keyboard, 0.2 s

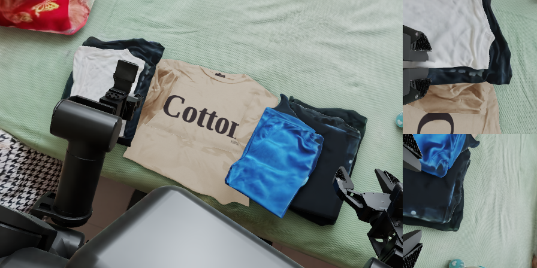R 424 773 82, 8 61 79, 100 -4 -7, 82. L -221 836 308, -3 85 52, 94 20 -27, 9. Camera 935, 0 98 22, 100 0 0

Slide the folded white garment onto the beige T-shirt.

L> r1 x9
